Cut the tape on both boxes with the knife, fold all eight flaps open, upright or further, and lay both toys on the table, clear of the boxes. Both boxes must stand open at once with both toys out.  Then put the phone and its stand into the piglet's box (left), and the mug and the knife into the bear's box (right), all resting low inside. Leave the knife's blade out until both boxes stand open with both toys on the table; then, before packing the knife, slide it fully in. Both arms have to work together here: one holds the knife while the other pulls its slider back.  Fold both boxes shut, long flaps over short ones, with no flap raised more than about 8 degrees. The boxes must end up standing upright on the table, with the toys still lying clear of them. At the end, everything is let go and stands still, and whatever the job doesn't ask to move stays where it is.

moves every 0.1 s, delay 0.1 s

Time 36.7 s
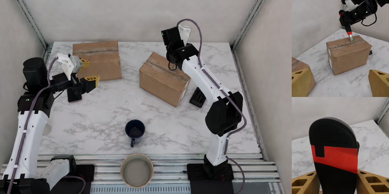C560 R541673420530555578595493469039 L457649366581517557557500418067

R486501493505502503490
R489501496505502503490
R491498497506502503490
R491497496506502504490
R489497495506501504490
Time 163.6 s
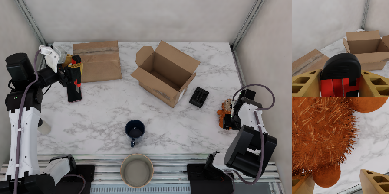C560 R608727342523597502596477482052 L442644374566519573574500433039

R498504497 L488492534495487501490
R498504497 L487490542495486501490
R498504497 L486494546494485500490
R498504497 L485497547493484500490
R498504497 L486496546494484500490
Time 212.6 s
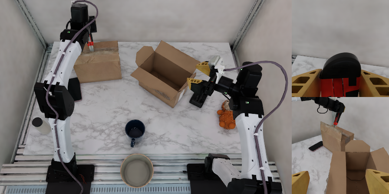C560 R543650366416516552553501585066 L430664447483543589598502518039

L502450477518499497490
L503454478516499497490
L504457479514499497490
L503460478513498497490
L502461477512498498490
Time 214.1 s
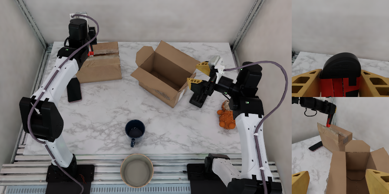C560 R543650366416516552553501585066 L433662429485536592599501516039

L499485482509497496490
L499481485510497496490
L499480487510497496490
L499479488510497496490
L499480487510497496490
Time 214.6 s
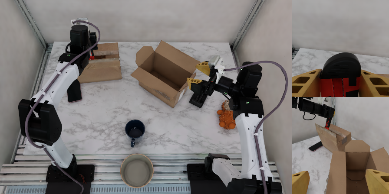C560 R543650366416516552553501585066 L434666426484536592599501516039

L499481487510497497490
L499480488509498497490
L498483491507498497490
L498485493505499498490
L498486493505499498490
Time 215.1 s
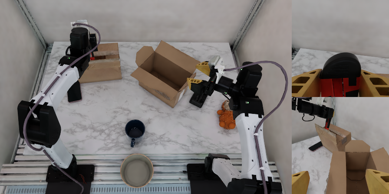C560 R543650366416516552553501585066 L434666425484534593599500517039

L498485493505499498490
L499485493505499498490
L499485493505499498490
L499485493505499498490
L498485493505499498490
L499485493505499498490
L498486493505499498490
L498486493505499498490
L498486493505499498490
L498486493505499498490
L498486493505499498490
L498486494505499498490
L498486496505499498490
L499486496505499498490
L499486496505499498490
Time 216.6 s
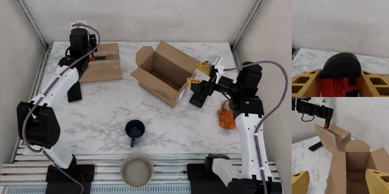C560 R543650366416516552553501585066 L433666424484534593599500517039

L499486496505499498490
L498486496505499498490
L499486496504499498490
L499486496504499499490
L499486496504499498490
L499486496504499498490
L499486496504499498490
L498486496504499498490
L498486496504499498490
L499487497504499499490
L499488497504499499490
L499488497504499499490
L499488497504499499490
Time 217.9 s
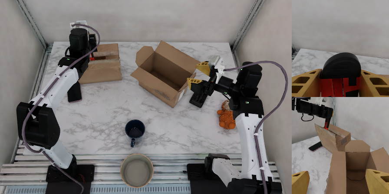C560 R543650366416516552553501585066 L433665424484533593599500517039

L497490502503499499490
L495492507502500499490
L495492511
L496491515502500500490
L496491519
L497497521
L498506522
L499511522496501501490
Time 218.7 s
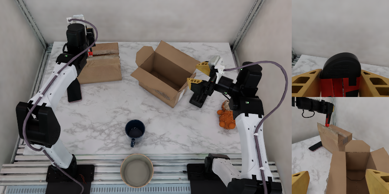C560 R543650366416516552553501585066 L432659427483528594598498518039

L499510522496502501490
L499509521496502501490
L499507518495502501490
L499507517495502502490
L500504514495502502490
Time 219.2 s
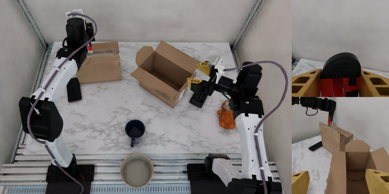C560 R543650366416516552553501585066 L431656432483527595598497519039

L500502512494502502490
L500500510494502502490
L500498509494502502490
L500500508493502502490
L500502508493502502490
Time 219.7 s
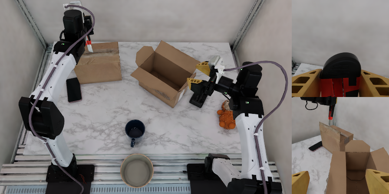C560 R543650366416516552553501585066 L431648433483526595598496519039

L501508508494501502490
L503514507494501501490
L503519508494501501490
L503518509494501501490
L503517509495501501490
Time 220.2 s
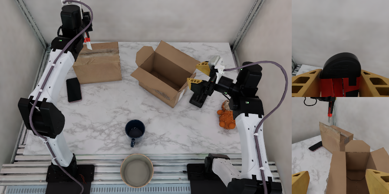C560 R543650366416516552553501585066 L431644433483526595598496518039

L503516509495501501490
L503516510496501501490
L503516510496501501490
L503516510496501501490
L503516510496501501490
L503516510496501501490
L502515508496501501490
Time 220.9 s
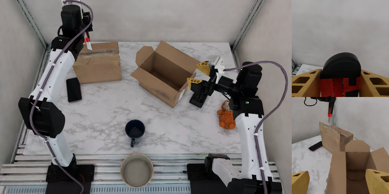C560 R543650366416516552553501585066 L431645434483527595598497519039

L502510505497501501490
L501502501
L501497500
L500496500
L500497500
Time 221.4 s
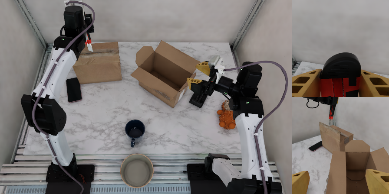C560 R543650366416516552553501585066 L431649435483530594598498519039

L500498500
L501498500
L501498500
L501498500
L500498500
L500498500
L500498500
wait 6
L503499494501500500490
L505498489502500499490
L504500485
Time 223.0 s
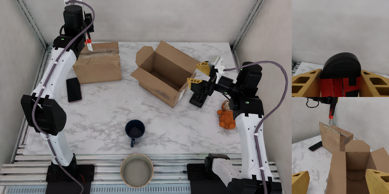C560 R543650366416516552553501585066 L431648435483530594598498518039

L503499481
L503488477505499498490
L502476475509499497490
L501472474510498497490
L500475475510498497490
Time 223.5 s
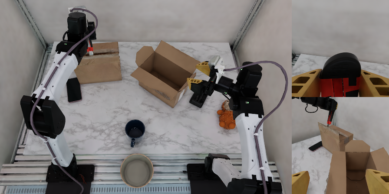C560 R543650366416516552553501585066 L433656431485536592599500517039

L500481477508497497490
L499485480507497498490
L497486483507496498490
L497487484507496498490
L496487484507496497490
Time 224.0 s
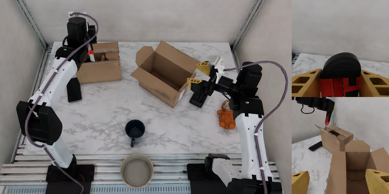C560 R543650366416516552553501585066 L435656427486534593599500515039

L496487484507496497490
L496485485507496497490
L494486488506497498490
L493487491505497498490
L493487491505497498490
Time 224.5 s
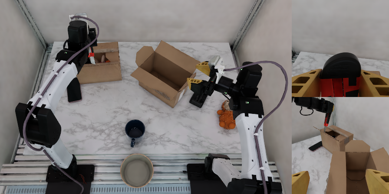C560 R543650366416516552553501585066 L435658425486534593599500515039

L494486491505497498490
L495486491505497498490
L495486491505497498490
L495486491505497498490
L494486491505497498490
L494486491505497498490
L494487492505497498490
L495487493505497499490
L495488493505497499490
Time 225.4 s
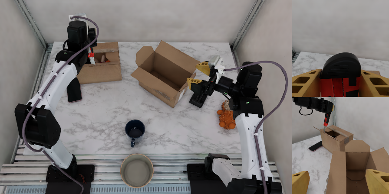C560 R543650366416516552553501585066 L435658424486534593599500515039

L495487494505497498490
L494487494505497498490
L495487494505497499490
L495487494505497499490
L495487494505497498490
L494487494505497498490
L494487494505497499490
L495487494505497499490
L495487494505497498490
L495487494505497499490
L494487494505497499490
L495487494505497498490
L494487494505497498490
L495487494505497499490
L495487494505497499490
L493479500504498499490
L490471506502498499490
L490462510503498500490
L491462515
L501479509500507503490
L512492502500515506490
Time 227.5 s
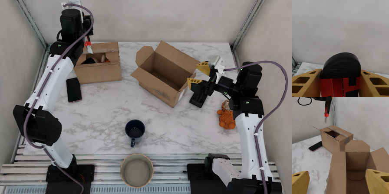C560 R543650366416516552553501585066 L433641427485525596599497517039

L520500496499521509490
L524497493501525511490
L525493489503526511490
L524488485506527512490
L524482481509527511490
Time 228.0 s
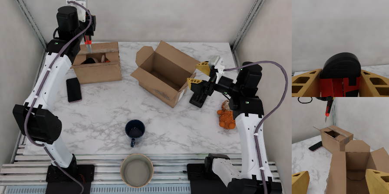C560 R543650366416516552553501585066 L440642428505527596600506493039

L524476478511528511490
L523475477514528511490
L522477477515527511490
L521482477515527511490
L521485477515527511490
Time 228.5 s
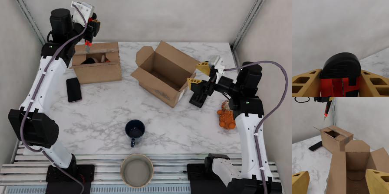C560 R543650366416516552553501585066 L448640423531525592591520464039

L519488476515528511490
L518490474516528511490
L516493472516528511490
L516496470517528511490
L514501469517528510490
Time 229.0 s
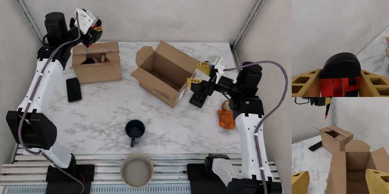C560 R543650366416516552553501585066 L453642418555522580573535441039

L512504468517528509490
L509511468517529507490
L507517469516529506490
L503523467516529505490
L501526466515529503490
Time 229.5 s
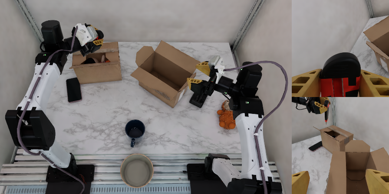C560 R543650366416516552553501585066 L456651410575520563548548427039

L502519472513524501490
L502520476510520500490
L502523480509517499490
L501530486505513499490
L500533491502509499490
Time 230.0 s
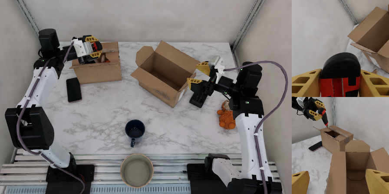C560 R543650366416516552553501585066 L456658402587515547530559425039

L500530499501506499490
L499530504500504499490
L498530508499504499490
L498531508498503498490
L498531508498503498490
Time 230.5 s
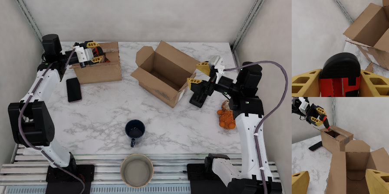C560 R543650366416516552553501585066 L456666404589514544527562426039

L498528506498503498490
L498524504497503498490
L498522503497503499490
L498520502497503499490
L498520502497503498490
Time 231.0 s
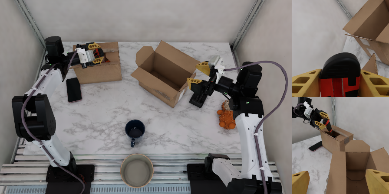C560 R543650366416516552553501585066 L455672407589513544527562426039

L498518502498503498490
L498516501498502498490
L500513499496502498490
L502511497495502498490
L502512496494502498490
